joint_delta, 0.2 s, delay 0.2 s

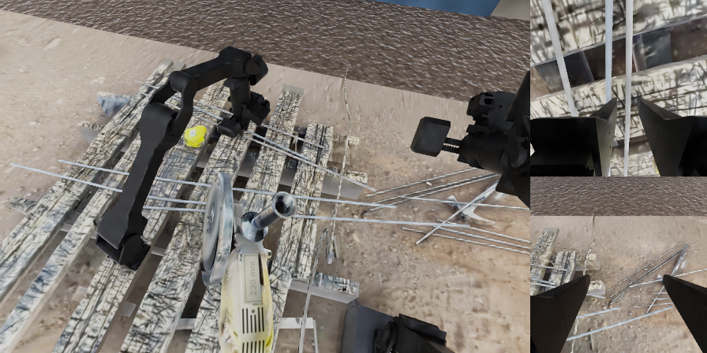R joints 1 70 73 -44 0 0, 353 -306 271, 76 0 -65, 1 -100 1, 86. L joints -14 142 128 -77 0 86, 462 197 28, -2 0 -100, -99 17 2, 23. Camera -78 -66 648, 52 18 -83, 32 -95 0

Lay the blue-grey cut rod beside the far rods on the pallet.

L430435414522501382505
